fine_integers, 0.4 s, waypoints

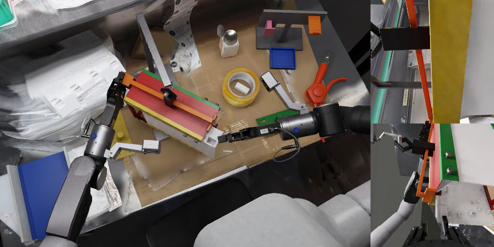R 270 -111 198, 33 93 -16, 7 -19 -98, 25. L 542 35 184, 71 -70 -1, -4 -3 -100, 20. Camera 135 75 1077, 24 -13 -96, -49 -87 0
27030,-11069,19849,-17310,1857,-3438,2503,54204,3466,18445,-7817,17621,-17802,2042

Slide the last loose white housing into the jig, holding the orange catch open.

28128,-10898,17812,-17383,1973,-3388,2606,54224,3475,18472,-7813,17616,-17799,0
